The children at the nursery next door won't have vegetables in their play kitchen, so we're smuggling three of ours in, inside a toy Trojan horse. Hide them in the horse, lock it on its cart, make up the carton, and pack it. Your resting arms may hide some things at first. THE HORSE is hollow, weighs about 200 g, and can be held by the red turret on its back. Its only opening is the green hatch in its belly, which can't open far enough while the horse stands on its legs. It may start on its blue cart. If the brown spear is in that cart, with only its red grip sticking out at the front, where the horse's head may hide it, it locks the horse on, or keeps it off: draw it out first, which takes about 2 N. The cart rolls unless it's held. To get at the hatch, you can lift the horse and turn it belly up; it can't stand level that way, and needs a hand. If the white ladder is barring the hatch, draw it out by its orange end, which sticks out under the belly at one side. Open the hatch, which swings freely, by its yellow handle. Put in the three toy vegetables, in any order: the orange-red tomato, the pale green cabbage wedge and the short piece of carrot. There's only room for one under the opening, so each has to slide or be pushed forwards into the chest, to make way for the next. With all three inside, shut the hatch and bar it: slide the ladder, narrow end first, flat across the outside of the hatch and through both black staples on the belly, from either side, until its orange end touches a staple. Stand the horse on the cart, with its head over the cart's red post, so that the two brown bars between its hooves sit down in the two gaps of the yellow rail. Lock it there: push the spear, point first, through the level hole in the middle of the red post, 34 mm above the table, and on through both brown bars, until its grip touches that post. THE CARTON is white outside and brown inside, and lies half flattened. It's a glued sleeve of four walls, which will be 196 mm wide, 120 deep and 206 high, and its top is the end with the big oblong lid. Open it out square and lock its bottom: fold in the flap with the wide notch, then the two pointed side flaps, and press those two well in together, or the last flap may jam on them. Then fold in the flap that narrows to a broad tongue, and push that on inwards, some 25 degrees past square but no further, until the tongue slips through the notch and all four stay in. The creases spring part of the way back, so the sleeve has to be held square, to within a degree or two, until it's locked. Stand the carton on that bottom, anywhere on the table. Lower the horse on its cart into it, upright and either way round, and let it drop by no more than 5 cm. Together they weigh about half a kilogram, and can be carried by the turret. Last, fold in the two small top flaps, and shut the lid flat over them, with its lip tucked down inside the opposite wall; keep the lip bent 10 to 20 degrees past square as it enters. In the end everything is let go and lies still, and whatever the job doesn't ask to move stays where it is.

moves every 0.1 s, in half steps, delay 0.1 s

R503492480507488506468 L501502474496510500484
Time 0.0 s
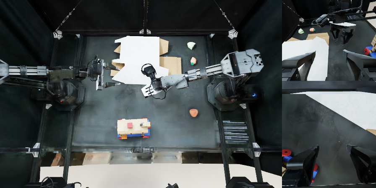C572 R512741328470595512585521548063 L476710339594535504501488599063

R508486459514478514468 L504502447491520499484
R507472429522462524481 L505500430481526505491
R503472439514470520500 L505502440480522510500
R502470433517464523500 L506498436474526516500
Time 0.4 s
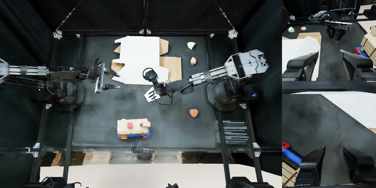C572 R514740320460591515575523562032 L476711331592538490510501599048

R504472432524460529500 L509496428474526527500
R501476442517466523500 L509494445486520525500
R504478430519462523500 L509496439491522531500
R505486430525458527500 L508496431496518540500
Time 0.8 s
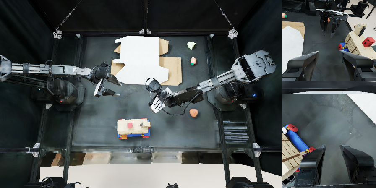C572 R514737312446583517559523577032 L477713320582550473519521596048

R503488441519466521500 L508492441504512533500
R505492430521460522500 L509492434512510538500
R505502430523458528500 L509494434521502533500
R505500440519466521500 L511490438529496519500
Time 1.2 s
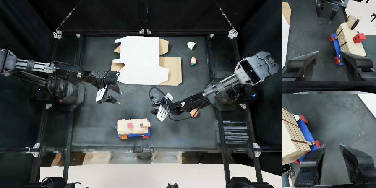C572 R515736301431571514539520590032 L477715308563572471513528595048

R509512433522460519500 L512488431537492512500
R506512459516474513500 L516482447531492503500
R508520448521468516500 L516482447531490486500
R505516462515476511500 L517482459522490479500
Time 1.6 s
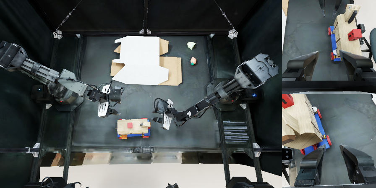C572 R516738291422562506518513598032 L477716298560579492500510599048

R508520448519470516500 L518480440526488467500
R506514464514478514500 L516478451519490471500
R508516459516476513500 L515478443516496458500
R505516457516476515500 L515480443510496447500
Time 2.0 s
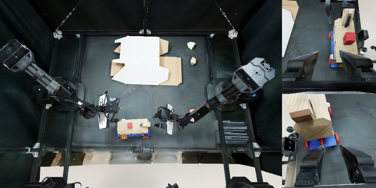C572 R516741285417556501506507600032 L479715291572570505492502600048

R507516461514478514500 L511488438508502452500
R507512467512482510500 L506490436507510463500
R504508483507490506500 L506490453505510479500
R503502490503496503500 L504490466505510490500
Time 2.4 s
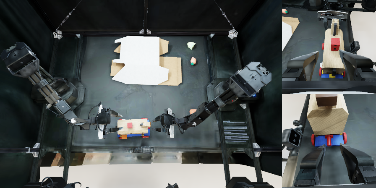C572 R517743280414551496496500600032 L481716280585552506493501600048

R504502494 L503488480502506495500
R504500494 L503484486498504494500
R502500495 L504482488498504494500
R502500495 L505482490498504494500
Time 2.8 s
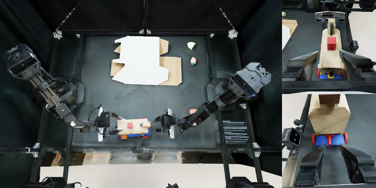C572 R517743280414551496496500600032 L481716280585552505494500600048

R503500497 L502482489498504494500
R502498495 L503482490
R503498497 L503484490
R502498495 L503484490
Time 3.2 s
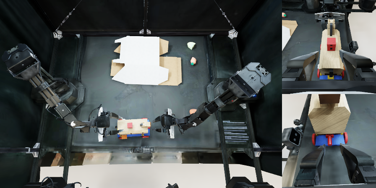C572 R517743280414551497496500600032 L481716279586551505494500600048

R502498495 L501484491
R502498495 L501484491
R502498495 L500484489
R502498495 L500484489
R502496493 L501484491
R502498495 L501484491
R502498495 L501482491
R502498495 L501484491
R502496493 L500484489
R502500495 L502484493
R502500495 L502486493
L503490497
L502490495
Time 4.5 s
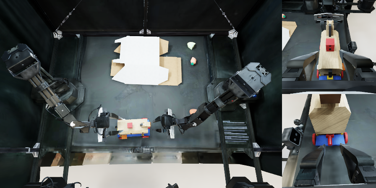C572 R517743280414551496496500600032 L481715279586551504495500600048

R503500497 L501492497
R501498497 L501492497
L502492499
L501492497
L499492498
R492506497 L519498499
R486512497 L532506499496500500500
R481510496 L537510501
R475506497497500503500 L537510507
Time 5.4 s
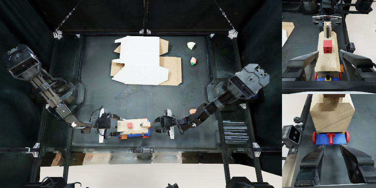C572 R516746279414551496494498600032 L485716278586551502496502600048

R471504498495502504500 L532508505
R473504497495502504500 L527508505
R480500499 L519504504
R481500501 L517504506
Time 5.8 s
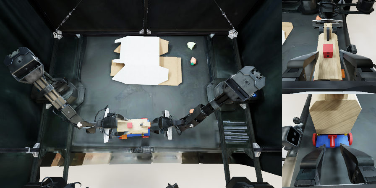C572 R514748278414551495493499600032 L488718278586551502497502600048

R478500500 L517504504
R477500500 L519506506
R477502500 L519506506
R483500500 L515502507
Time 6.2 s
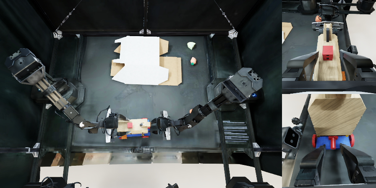C572 R511749278413550495494499600032 L490719278586551502497502600048

R489500500 L511500507
R494500500 L508500505
R494502502 L507500506
R494502502 L504498505
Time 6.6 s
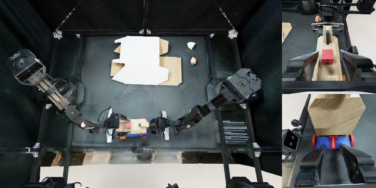C572 R510749278413550495494499600032 L491719278586551502497502600048

L504500505
L504498505
L506498504
L505498507
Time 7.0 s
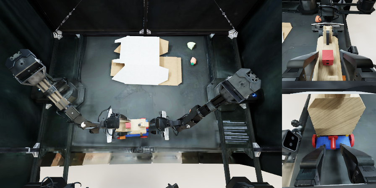C572 R510749278413549495494500600032 L491719278586551502497502600048

L504500505
L506498504
L504498505
L507498506
L506498504
L504498505
L505498507
L504498505
L507498506
L507498506
L504498505
L505498507
L504498505
L504498505
L507498506
L504498505
L504498505
L504500505
L503498503
L494506507500496500500
L486510508
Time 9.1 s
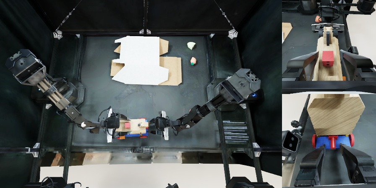C572 R510749278413549495494500600032 L491719278586550503496502600048

L488508507
L489508504
L493502503502500499460
L495502504502500499460
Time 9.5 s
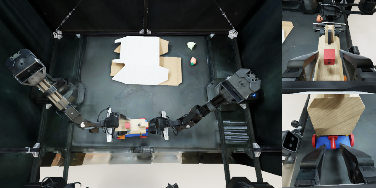C572 R510749278413549495494500600032 L490719279586550504494502600028

L495502504503500501467
L495502504503500501478
L495504504503500501478
L497502503502500499478
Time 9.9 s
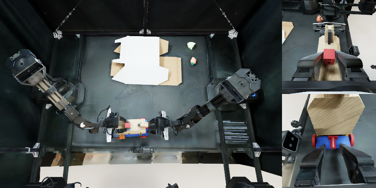C572 R510749278413550495494500600032 L490719279587550504494502600023

L495504504
L495504504
R494500500 L495514504
R484498502 L495528504
R485498501 L494524502
R490498502 L494526507504500505490
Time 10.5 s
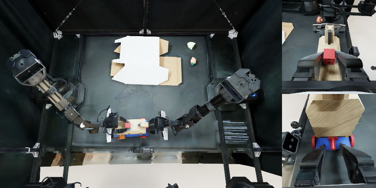C572 R508749279413550495495501600032 L490719278588548504495502600023

R497500497501498502468 L491524505505500507490
R497498497501498502468 L491524504503500507490
R499498496501498502482 L491524504503500507490
R500498500500500500491 L491524505502500506490
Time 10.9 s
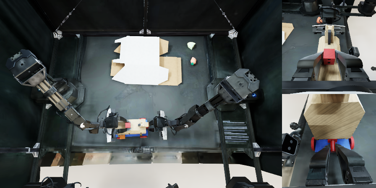C572 R508749278413549495494500600010 L490719279588548504494502600023

R499498498500500500491 L491526504503500507490
R497496499500500500491 L493524505502500506490
L491524505502500506490
L493524505502500506490
R509496501 L491526504503500507490
R520496501 L491524504503500507490
R534494500 L491524505502500506490
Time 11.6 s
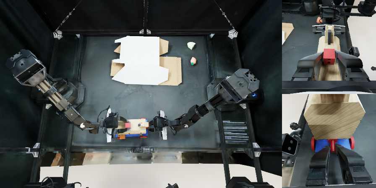C572 R509749279413550495494500600010 L490719278588548504495502600023

R548492501 L491524504502500506490
R563492502 L491524504502500506490
R572492503 L491524505503500507490
R579494504 L491524505503500507490
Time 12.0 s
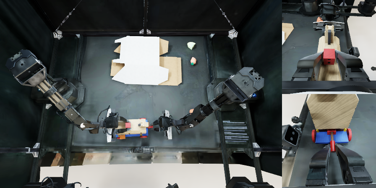C572 R519749279414550495494500600010 L491719279588548504495502600023

R584494502 L491524504503500507490
R585494504 L491524504503500507490
R585496504 L491524504502500506490
R584496502 L491524504502500506490
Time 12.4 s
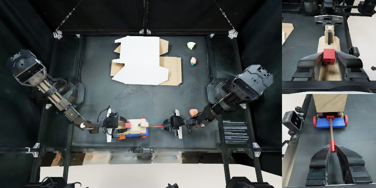C572 R531749280414550495495500600010 L491719279588548504495502600023

R585496504 L491524504502500506490
R586498506500500500491 L491524504503500507490
R586496506 L491524504503500507490
R561482513501522502491 L491524505502500506490
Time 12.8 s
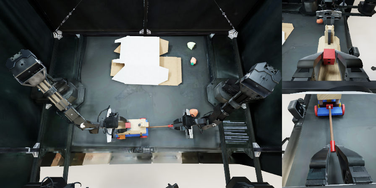C572 R546749281414551496495501600010 L491719279588548504495502600023

R535466519501544502491 L491524504502500506490
R499464537501546502491 L491524504502500506490
R473464549498538501491 L491524505502500506490
R441478565498508501491 L491524505503500507490
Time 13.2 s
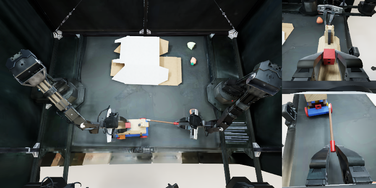C572 R546743288416551517520500598010 L491719279588548504495502600023

R423492572501480502491 L491526504503500507490
R416504579503466501491 L491524504502500506490
R424510571502462499491 L491526505502500506490
R454510543504470499491 L491524504503500507490
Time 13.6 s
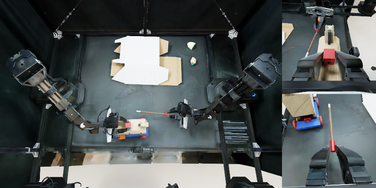C572 R531743302413550504505502600010 L491719278588548504495502600023

R477524524504478499491 L491524504503500507490
R486538508504480499491 L491524505502500506490
R494548507504488499491 L491522504502500506490
R500546506503494501491 L491524505502500506490
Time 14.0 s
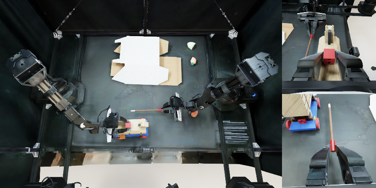C572 R528748304414551497497501600010 L491719278588548504495502600023

R505538496 L491524504502500506490
R506532498 L491524504502500506490
R506522500 L489524506503500507490
R506516498 L491524505503500507490
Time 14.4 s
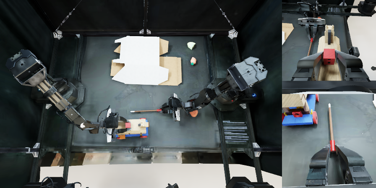C572 R528754304413550496496501600010 L491720278588548504495502600023

R506510500 L491524505502498506490
R504504499 L491524504502500506490
R506502500 L491524504502500506490
R506502500 L491524505502500506490
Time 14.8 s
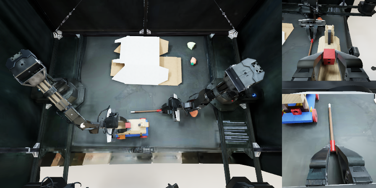C572 R528755304413550496496500600010 L491720278588548504495502600023

R504502499 L491524505503500507490
R504502499 L491524504502500506490
R506502500 L491524505502500506490
R506502500 L491524504502500506490
R504500499 L491524504503500507490
R506502500 L491522505502500506490
R506502500 L491524505502498506490
R506502500 L491524504502500506490
R504500499 L491526505503500507490
R506502500 L491524504503500507490
R506502500 L491524504502500506490
R506502500 L491524504502500506490
R506502500 L491524504502500506490
R504500499 L491524505502500506490
R506502500 L491524504503500507490
R506502500 L491526505503498507490
R506502500 L491524505502498506490
R507502502 L491524505502500506490
R506500498 L491524504502500506490
R506502500 L491524505503500507490
R504502500 L491524504502500506490
R506502500502498499519 L491512504502500506490
R506502500502498499519 L491504504503500507490
R504502500500500500515 L491484505502498506490
R504500499 L493470505
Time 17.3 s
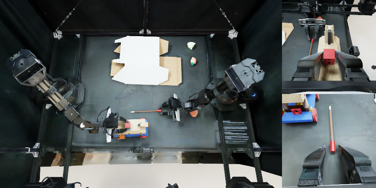C572 R528755304413550496495500600028 L489719279586551505495500600023

R510484498 L496440506
R516468498 L499414503499500498490
R523444498 L502420516518508495490
R530434495 L504440533535514495490
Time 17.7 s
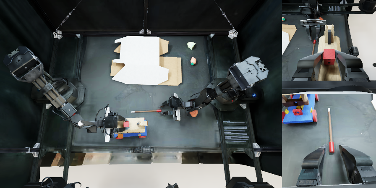C572 R529750305413550497496500600028 L489711279586551505497494600023

R520428503500498504517 L504466544545518496490
R511430513498500507517 L505482552550518496490
R497432525510494505510 L504492556552518495490
R487438535523488500500 L503494554554520497490
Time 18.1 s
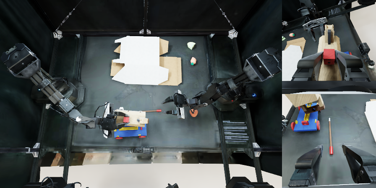C572 R531737306412548496495498600045 L489708286587548509510464593023

R477434536523482493500 L502498555556520496490
R474428533520480490500 L502496555556520496490
R472424534503486486500 L503496552554520497490
R474424533487492483500 L503496554554520497490
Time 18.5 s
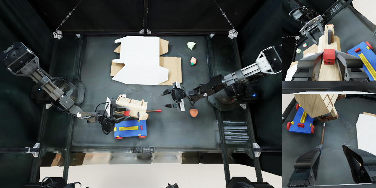C572 R527726313416554493483486598045 L490708295589543513521434573023

R474422533487490483500 L501498553554520497490
R474422533496484484500 L501500553556520496490
R476432528511472489500 L501500553556520496490
R481440522521464492500 L503500552554520497490
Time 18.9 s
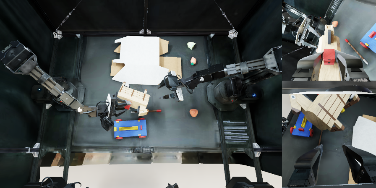C572 R523713321424563483470489595045 L491708304592536514528412538023

R483450517524462495500 L504500550555518498490
R483456517525460497500 L506504545558518500490
R485460516523460500500 L508504538558516500490
R485460516521460499500 L512506536558514500490
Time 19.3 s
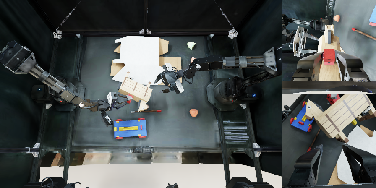C572 R522707324430568477450477583045 L492709310594531515530405506023

R484460515521460499500 L515510529558512501490
R484460515520460501500 L519512527559510503490
R484460515520458501500 L522514524559506503490
R484462515519458504500 L524514523559506503490
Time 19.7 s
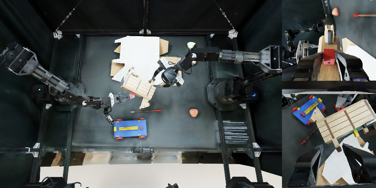C572 R520701327438572470430467564045 L495710314595527517531410469023

R486460514519458504500 L527510520559504503490
R486460514517458504500 L528506517559506503490
R487462511517456504500 L530502517556504500490
R487462511515456505500 L530500518556506500490
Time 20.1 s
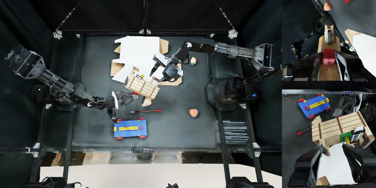C572 R518695330446576463417459538045 L499713316595523521531429437023

R487462511515456505500 L530502518558506500490
R487464511514456508500 L530500518558504500490
R489464511514454508500 L532500516557504498490
R490462512514456508500 L532498516557506498490
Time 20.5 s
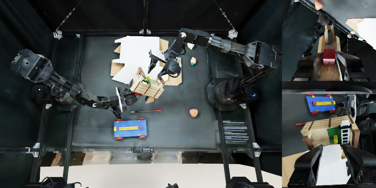C572 R516689334455578457412453505045 L505715317596515523527461412023

R490458512512458510500 L530498517555506498490
R488458513513460512500 L528496517551504500490
R486458514509474514500 L523494517542504499490
R488458513507486512500 L520494514535502497490
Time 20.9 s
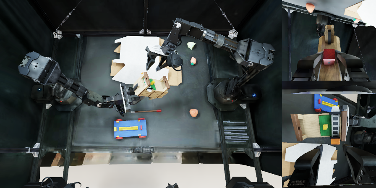C572 R515684337460579454416449484045 L509716319597511522523488404023

R489464511504494509500 L513492512524500495490
R491470505501498508500 L509490512518500495490
R496482500 L505490509509500496490
R497488497 L504492509
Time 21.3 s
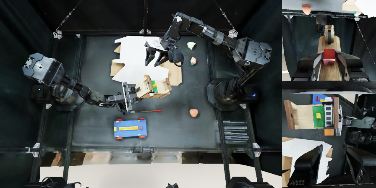C572 R514680339458579455418446482045 L511716319597508521521499402023

R499490496 L504492509
R498490494 L503492507
R498490494 L503488507
R498490494 L502490510
R498490494 L501490508
R498492494 L502490510
R498492494 L501490508
R497492493 L501490508
R498492494 L502492510
R497492493 L502490510
R498494494 L501490508
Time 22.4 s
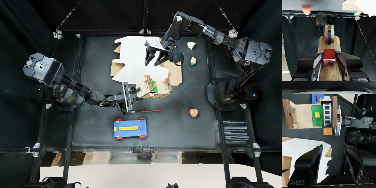C572 R513680339457578455418445482045 L511716319597508521521500402023

R499496496 L502490510
L502490510
L501490508
R500496496 L501490508
L501490508
L501490508
L501490508
L502492510
L502490510
L501492508
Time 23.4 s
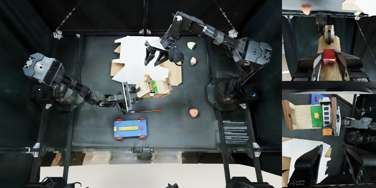C572 R513679339457578455419445482045 L511716320597508521521500402023

L502492506
L502492506
R498524488 L500494506
R494544479498498501500 L500494504
R495554474496498501500 L500494506
R499536479 L500496506
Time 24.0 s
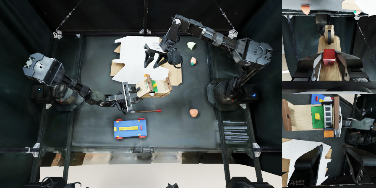C572 R512686336457577454419444482045 L511716320597507521522500402023

R498530484 L500494506
R497528482 L500494506
R495528482498500501500 L500494506
R496524484 L500494506
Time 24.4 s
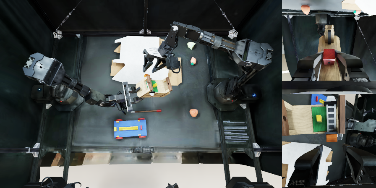C572 R511690334456577453420443482045 L511716320597507521522500402023

R498520488 L500496504
R498518488 L500494506
R497516486 L500494504
R495518487 L500496506
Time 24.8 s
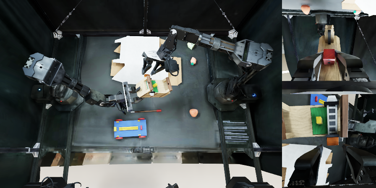C572 R510692333455576453420443482045 L511716320597507521522500402023

R496518489 L500494506
R499516492 L500494506
R500516496 L500496506
R500514496 L500494504
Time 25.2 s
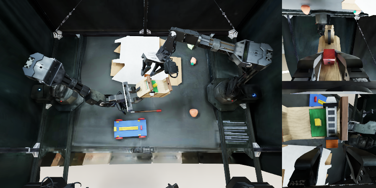C572 R509692332455576453421442482045 L511716320597507522522500402023

R501514497 L500496506
R500512496 L501494504
R502512495 L501496504
R502512495 L501496502
R501512497 L499496503
R502512495 L501496502
R502512495
R502512495 L501496502
R501512497 L501496502
R502512495
R501510497
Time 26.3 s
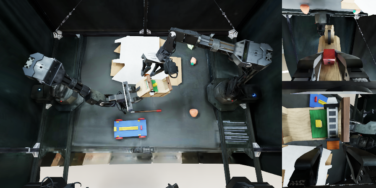C572 R509693332455576453420442482045 L511715320597507522522500403023

R501510497 L501496502
R499508498
R499508498
R501506497
R501508497
R501508497
R501508497
R501508497
R501508497
R499506498
R501506497
R501508497499500498495
R501508497499500498495
R501506497499502498495
R501508497499500498495
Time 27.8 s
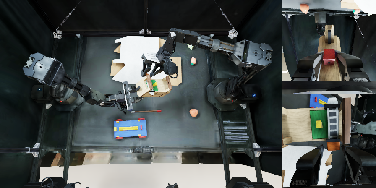C572 R509693332455576453420442482039 L511715321597507522522500403023

R501504497499500498495
R501506497499500498495
R502504499499500498495
R500506500499500498495
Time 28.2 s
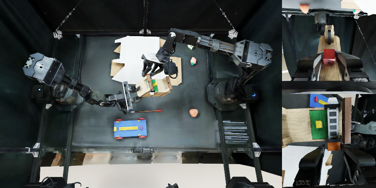C572 R509693332455576453420442482033 L511715321597507522522500403023

R500506500499500498495
R499506498499500498495
R502506499499500498495
R503508501499500498495
